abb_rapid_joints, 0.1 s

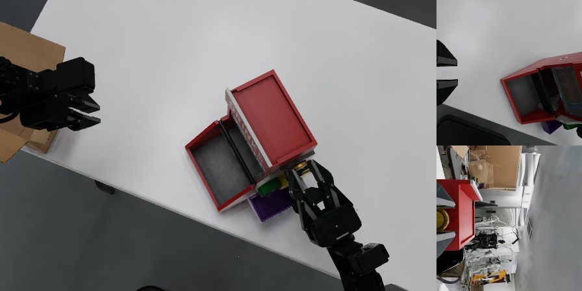R joints -23 -25 66 -64 -37 -50 11, 439 10 216, 59 78 21, 80 -60 1, 29. L joints 10 94 -16 -110 48 21 -34, 373 384 227, 25 -43 -87, -86 -51 0, 19. Camera 217 66 1075, 23 11 -97, 42 -91 0
T_ROB_R: MoveAbsJ [-23.1,-24.9,65.8,-63.8,-37.4,-50.0,11.0], vmax, fine, tool0;
T_ROB_R: g_MoveTo 29.4;
T_ROB_L: MoveAbsJ [9.7,94.1,-15.7,-110.2,48.3,20.7,-33.7], vmax, fine, tool0;
T_ROB_L: g_MoveTo 18.8;

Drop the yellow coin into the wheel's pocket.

T_ROB_R: MoveAbsJ [-22.7,-24.0,65.7,-61.8,-37.8,-51.0,11.8], vmax, fine, tool0;
T_ROB_R: g_MoveTo 18.4;
T_ROB_L: g_MoveTo 19.5;
